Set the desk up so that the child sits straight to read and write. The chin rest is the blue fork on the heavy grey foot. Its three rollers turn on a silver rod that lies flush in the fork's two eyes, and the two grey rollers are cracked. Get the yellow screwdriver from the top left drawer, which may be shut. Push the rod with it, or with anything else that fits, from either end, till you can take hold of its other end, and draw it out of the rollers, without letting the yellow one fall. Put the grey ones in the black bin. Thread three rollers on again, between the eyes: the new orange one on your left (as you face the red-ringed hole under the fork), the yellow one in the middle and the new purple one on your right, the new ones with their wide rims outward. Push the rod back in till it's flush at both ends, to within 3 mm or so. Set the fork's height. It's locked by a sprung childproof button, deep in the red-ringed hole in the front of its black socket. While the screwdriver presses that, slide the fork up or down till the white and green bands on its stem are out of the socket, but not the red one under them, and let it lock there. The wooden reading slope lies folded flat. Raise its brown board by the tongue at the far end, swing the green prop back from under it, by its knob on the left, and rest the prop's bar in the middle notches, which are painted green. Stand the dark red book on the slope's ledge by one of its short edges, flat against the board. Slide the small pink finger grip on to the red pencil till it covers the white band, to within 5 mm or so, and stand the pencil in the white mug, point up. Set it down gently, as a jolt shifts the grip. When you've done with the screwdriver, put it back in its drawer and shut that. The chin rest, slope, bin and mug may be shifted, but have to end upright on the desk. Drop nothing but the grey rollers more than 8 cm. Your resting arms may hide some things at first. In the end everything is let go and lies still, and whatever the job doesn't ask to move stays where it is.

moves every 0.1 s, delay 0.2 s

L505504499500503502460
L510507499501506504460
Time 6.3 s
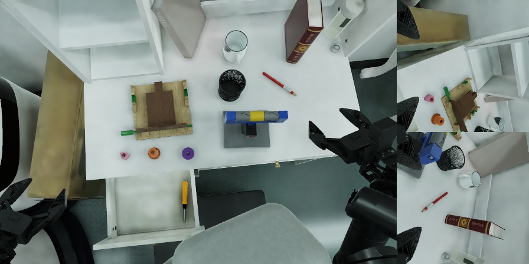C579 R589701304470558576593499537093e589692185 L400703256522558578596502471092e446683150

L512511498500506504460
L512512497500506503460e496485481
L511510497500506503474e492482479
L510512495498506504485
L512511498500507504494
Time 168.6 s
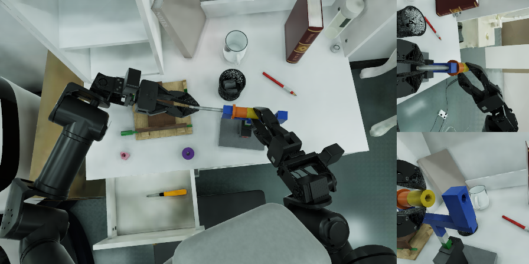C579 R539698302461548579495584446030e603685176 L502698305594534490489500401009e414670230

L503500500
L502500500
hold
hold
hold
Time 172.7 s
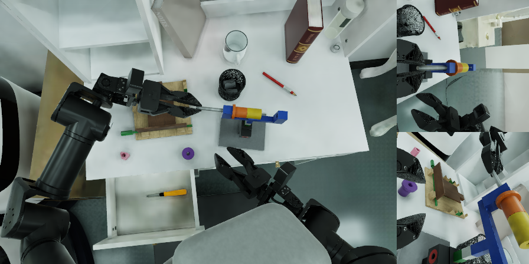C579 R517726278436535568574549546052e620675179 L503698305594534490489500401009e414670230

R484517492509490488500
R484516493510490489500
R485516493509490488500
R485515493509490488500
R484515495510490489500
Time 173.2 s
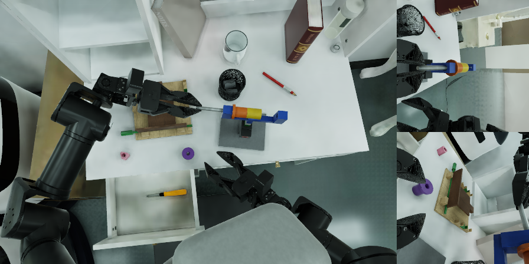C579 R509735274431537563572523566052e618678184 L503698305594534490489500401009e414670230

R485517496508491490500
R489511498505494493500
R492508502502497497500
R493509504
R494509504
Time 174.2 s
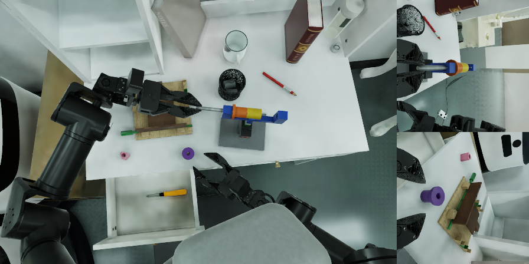C579 R500745274429541558563500578052e613684190 L503698305594534490489500401009e414670230

R499505503
R500504502
R500501502
hold
hold
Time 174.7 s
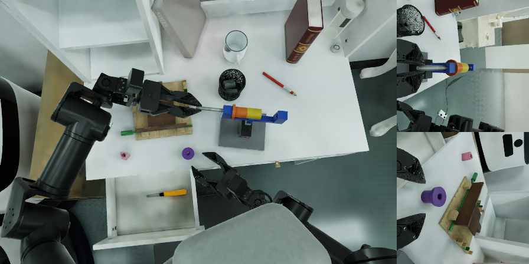C579 R499747274429541557563500578052e610686190 L503698305594534490489500401009e414670230

hold
R493504505
R488507508
R487507508
R493505504
R495504504
R495504504
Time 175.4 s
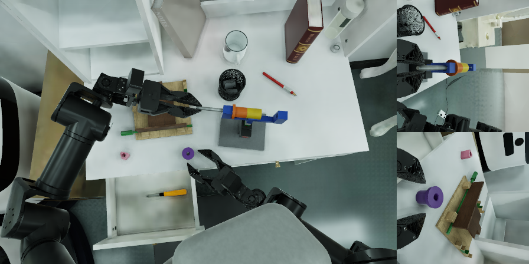C579 R495749277429540558563500578052e606688192 L503698305594534490489500401009e414670230

R494503505
R495503503
R496503503
R496503503
R496503503
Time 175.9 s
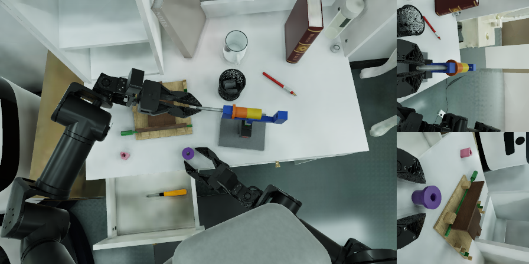C579 R492750279429540558563500578052e603690194 L503698305594534490489500401009e414670230

R496502503
R498502502
hold
hold
hold
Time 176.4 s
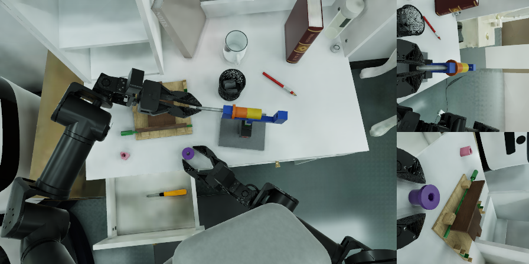C579 R491751280429540558563500578052e602691194 L503698305594534490489500401009e414670230

hold
R499500499500500500460
R500500499500500500460
R500500500500500500460
R500500500500500500472
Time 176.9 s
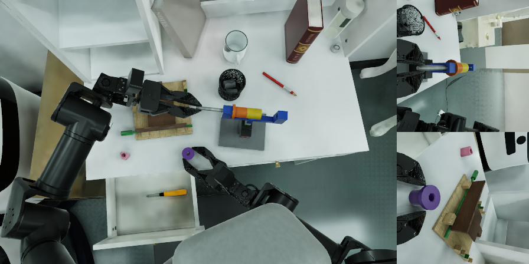C579 R491751280429540557563500578030e602691194 L503698305594534490489500401009e414670230

R500500500500500500472
R500500500500500500472
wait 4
R505478499499502502490
R510457498497503504490
R518460497494506510490
R526475495492509513490
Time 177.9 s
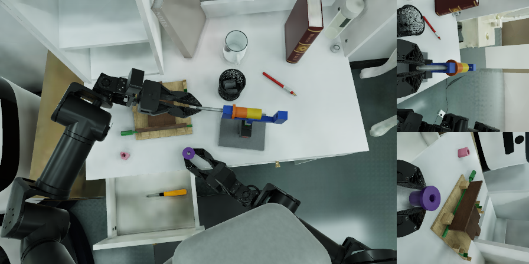C579 R492746279429541558564502577030e604689193 L503698305594534490489500401009e414670230

R531488492490510512490
R530487494490511512490e507485469
R530488496490511512490e505485470
R529488496489511513490
R529488497490510512490
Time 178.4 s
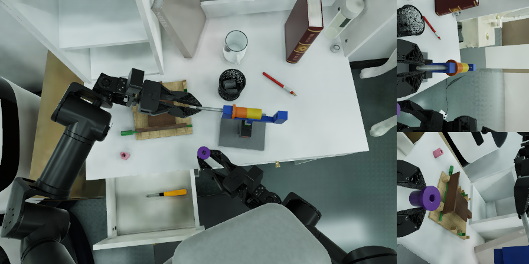C579 R506733277431534564572532561030e611682180 L503698305594534490489500401009e414670230

R529487498491510512490
R529488501490511512490
R528488502490511512490
R526486506491511512490e497489481
R525487508491511511490e495491482
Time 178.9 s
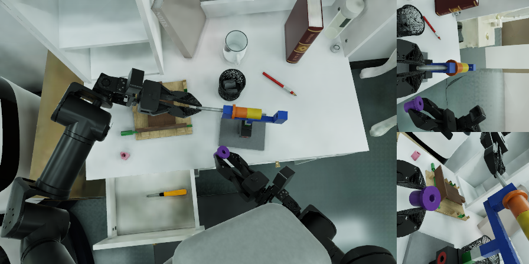C579 R519726277436531571571559538030e613675170 L503698305594534490489500401009e414670230

R523484510491512511490
R522483511491512512490
R519481510491512512490
R518481510491512511490
R515479510491511512490
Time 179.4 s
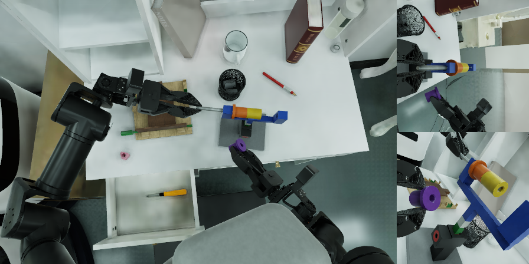C579 R529719282444531577563577514030e612671163 L503698305594534490489500401009e414670230

R515478509490511512490
R514477508490511512490
R513476508491510512490
R513475507491511511490
R514475507491511511490e486501492
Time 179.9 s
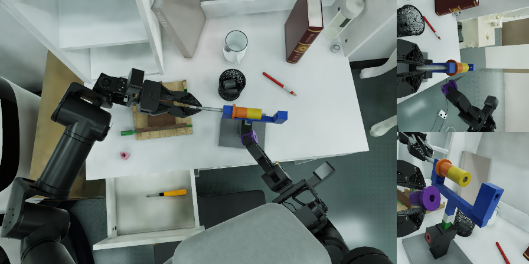C579 R537707287454536581542589484030e608670159 L503698305593534490489500401009e414670230

R512474505490511512490
R513474506490511512490
R511473506491510512490
R511473506491511512490
R511472505491511512490e493512509
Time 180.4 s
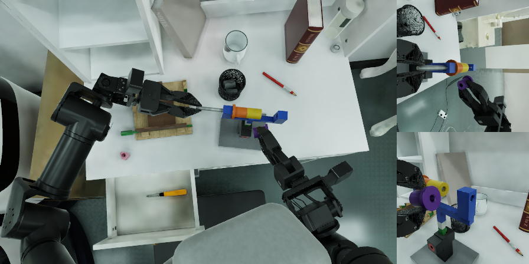C579 R544696290463544582517590460030e602672157 L503698305593534490489500401009e414670230

R509471505491510512490e496516516
R502483507496505508490
R499492510500502504490
R501502507e509506513
R500500506e514504513
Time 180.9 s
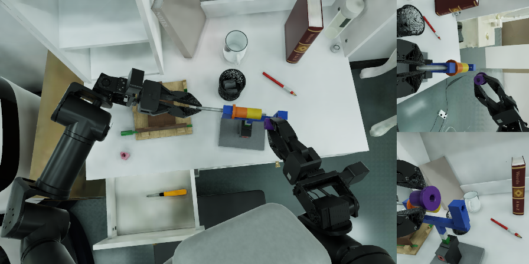C579 R548687292467549581498585448030e597678161 L503698305593534490489500401009e414670230

R498501505500500501490
R499501505
R500502505499500501490
R501501504e507503510
R501500503e508501507
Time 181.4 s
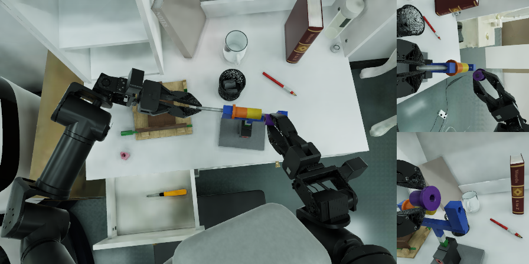C579 R548688296467549581495584446030e600681166 L503698305593534490489500401009e414670230

hold
hold
hold
hold
R500501501
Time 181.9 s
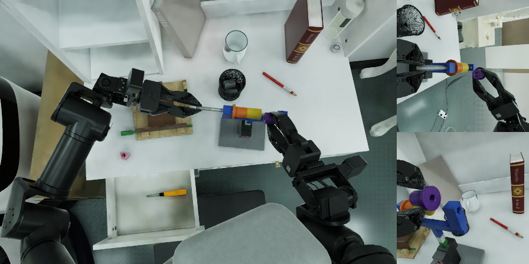C579 R548688296467549581495584446030e601681168 L503698305593534490489500401009e414670230

R500502501500501500490
R500503502
R500504502
R500504502
R500504501499501500490e505501505
R500503502e505501505
R498503502
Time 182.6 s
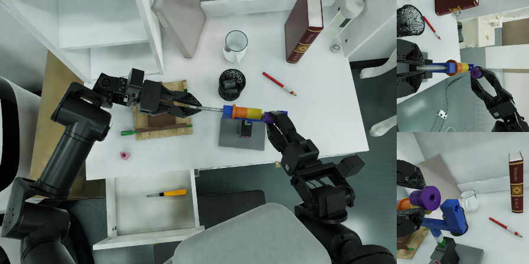C579 R549690297469550581494584446030e601682169 L503698305593534490489500401009e414670230

R500503501
R499503501500500500490
R500504502
R500503501
R500502501
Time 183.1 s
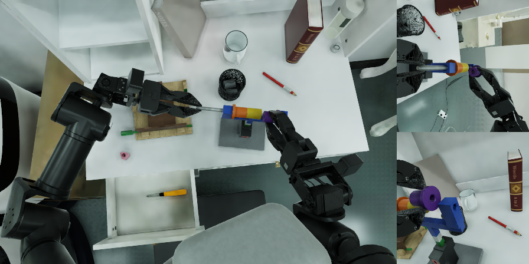C579 R548691298469550581494584446030e602682170 L503698305593534490489500401009e414670230

R500503501
R500503502
R501503502
R501503502
R501503502
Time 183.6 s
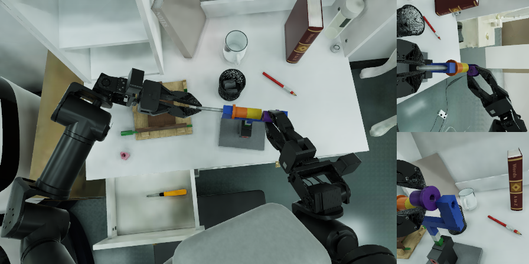C579 R548693299469550581494584446030e602682170 L503698305593534490489500401009e414670230

R500503502e505500504
R500503502e505500504
R499503501
R500503501
R500503501
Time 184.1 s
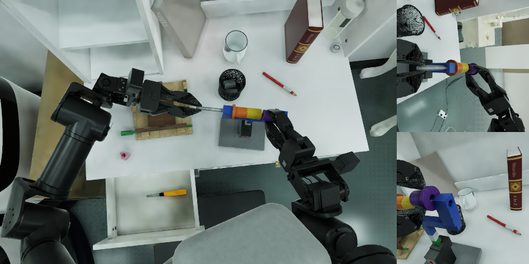C579 R548694300469550581494584446030e603682171 L503698305593534490489500401009e414670230

R500504502
R501504502
R501503502
R501503502
R500503502
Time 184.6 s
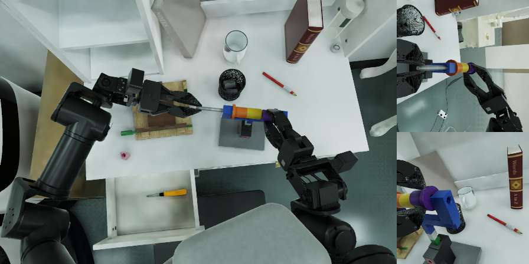C579 R548696301469550581494584446030e603682172 L503698305593534490489500401009e414670230

R501503502
R500502502
L501500500
L503500499
L504500499
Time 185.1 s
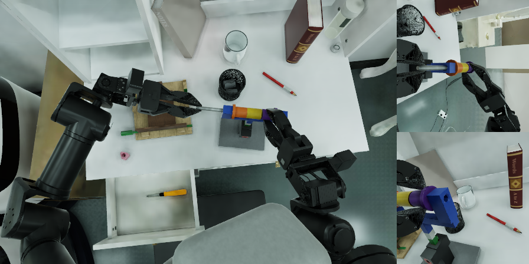C579 R548697302469550581494584446030e603682172 L503698305593534490489500401009e414670230

L505500499
L505500499
L505500499
L505500499
L503500499
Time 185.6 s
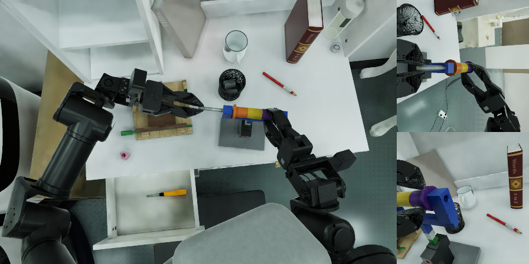C579 R548697302469550581494584446030e603683172 L505698305593534490489500401009e415670230

L503500499
L504500499
L505500499
L505500499
L506500499
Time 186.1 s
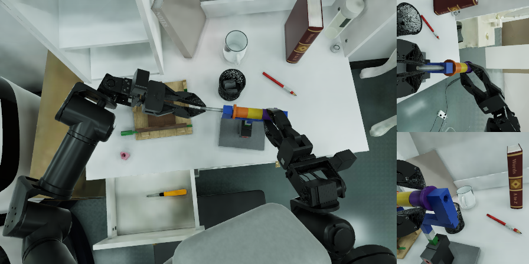C579 R548697302469550581494584446030e603683172 L506698305593534490489500401009e415671231

L506500499
L506500499
L505500499
L505500499
L505500499
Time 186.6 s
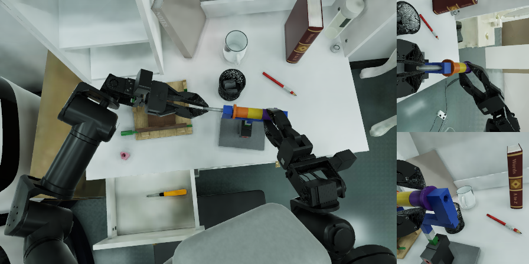C579 R548697302469550581494584446030e603683172 L508698305594534490489500401009e416671231

L505500499
L505500499
L506500499
L506500499
L506500499
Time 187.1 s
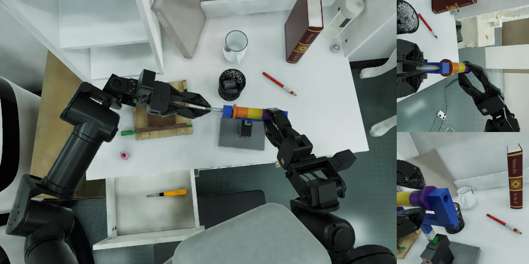C579 R548697302469550581494584446030e603683172 L510698305594534490489500401009e416671231

L504500499
L504500499
L505500499
L506500499
L506500499
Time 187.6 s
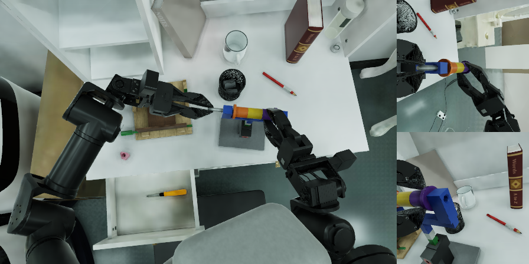C579 R548697302469550581494584446030e603683172 L512698304593534490489500401009e417671231

L505500499
L505500499
L505500499
L505500499
L505500499
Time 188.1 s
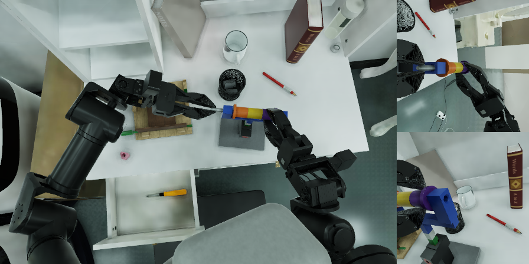C579 R548697302469550581494584446030e603683172 L514698304594534490489500401009e418672232

L505500499
L505500499
L505500499
L505500499
L505500499
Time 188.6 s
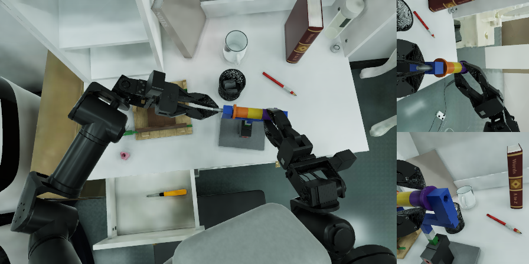C579 R548697302469550581494584446030e603683172 L516698304594534490489500401009e418672232

L505500499
L504500499
L503500500
hold
hold
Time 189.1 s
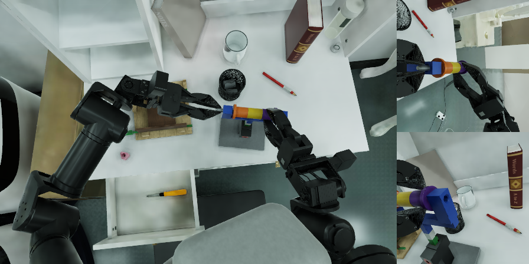C579 R548697302469550581494584446030e603683172 L517697304593534490489500401009e419672232

hold
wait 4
R500500500500501499524 L500500500500500500514
R500500500500501499524 L500500500500500500514
R499500499500500500521 L499500500500500500511
R500501499500500500509 L499500500500500500505
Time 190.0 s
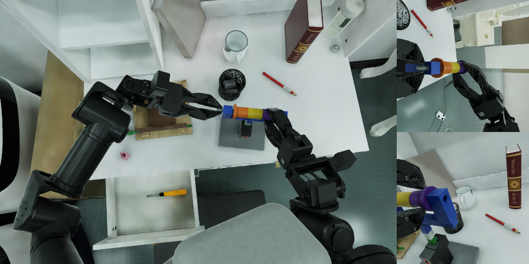C579 R549697302470550581494584446037e603683172 L518698304593534490489500401014e419672232

hold
hold
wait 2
L495500501
L490500501
R500495497 L489500502
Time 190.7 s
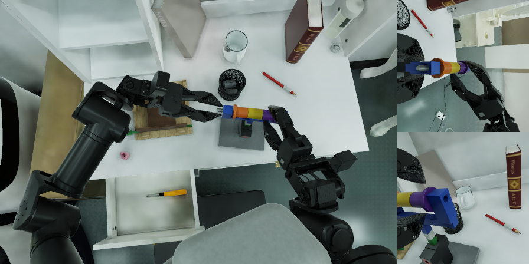C579 R549697302470550581494584446052e603683172 L518698304593534490489500401022e419672232

R501491495 L492500502
R502490495 L494500501
R503492496 L494500500
R503492496 L494500500
R502492497 L495500501
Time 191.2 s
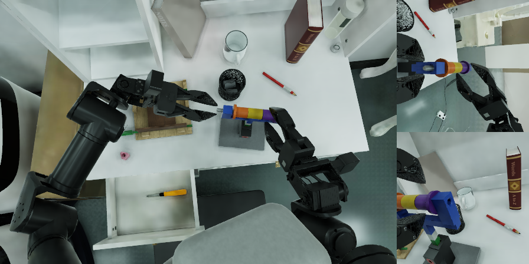C579 R549694300470550581494584446052e603682171 L514698304593534490489501401022e418672232

R502493497 L495500501
R502493497 L495500501
R502494497 L495500501
R502494498 L496500500
R502496498 L497499500
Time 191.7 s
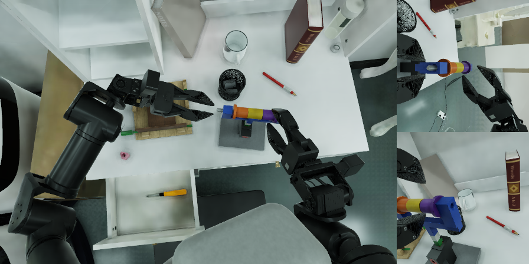C579 R550691298470550581494584446052e604681170 L512698304593534490489500401022e417671232

R502496499 L498499500
R502497498
R502496499
R502496499
R502496499
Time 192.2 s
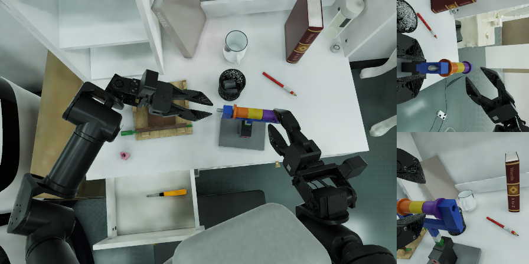C579 R550689297470550581494584446052e604681169 L511698304593534490489500401022e417671231

R501496498
R501496498
R501496498
R501496498
R502497498
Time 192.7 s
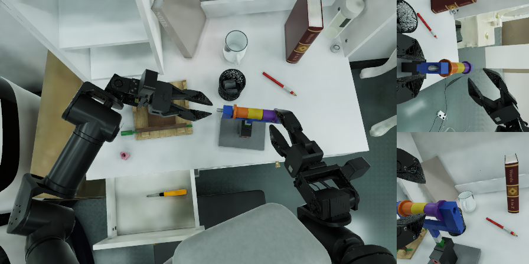C579 R550687296470550581494584446052e604680169 L511698304593534490489500401022e417671231

R502496499
R501497499
R501498500
hold
hold
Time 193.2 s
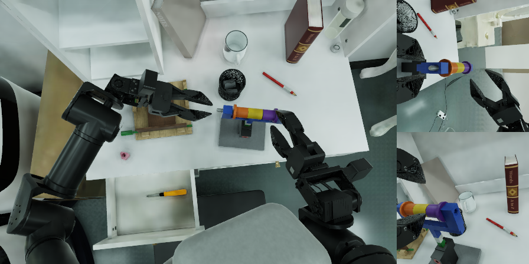C579 R551686295470550581494584446052e604680169 L511698304593534490489500401022e417671231

hold
L500500500500500500478
L500500500500500500478
L500500500500500500486
hold
hold
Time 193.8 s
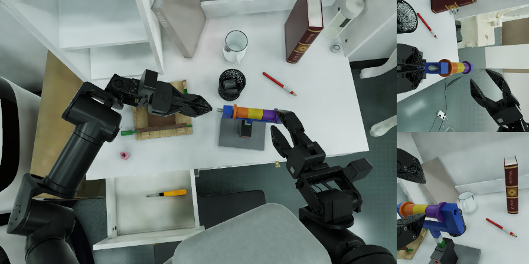C579 R551686295470550581494584446052e604680169 L511698304593534490489500401000e417671231

hold
L502500500
L503500499
L504500499
L505501499
L506501499
L506501499
L506502499
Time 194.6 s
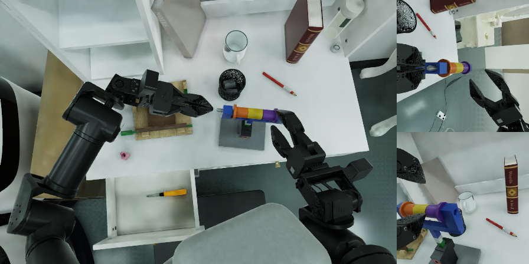C579 R551686295470550581494584446052e604680169 L512697304594534490489501401000e417671231

L506502499
L506501499
L506501499
L506501499
L506501499
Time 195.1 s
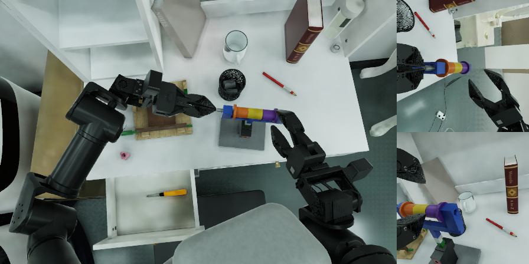C579 R551686295470550581494584446052e604680169 L514697304594534490489500401000e418672232

L506501499
L506500499
L506500499
L506500499
L506500499
